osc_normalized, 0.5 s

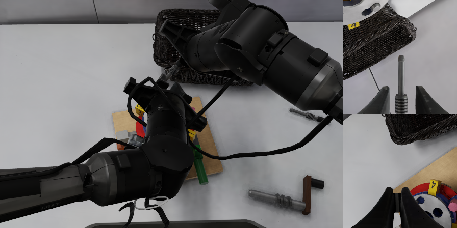R 353 -27 265, 57 26 -78, -27 -84 -48, 8. L 321 10 219, 88 -1 -47, 26 85 46, 20. Camera -9 9 698, 50 -1 -87, -1 -100 1

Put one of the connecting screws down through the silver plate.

[0.003, 0.002, 0.001, -0.001, -0.007, 0.005, 1.00, -0.124, 0.109, 0.284, -0.533, -0.034, 0.107, 0.59]
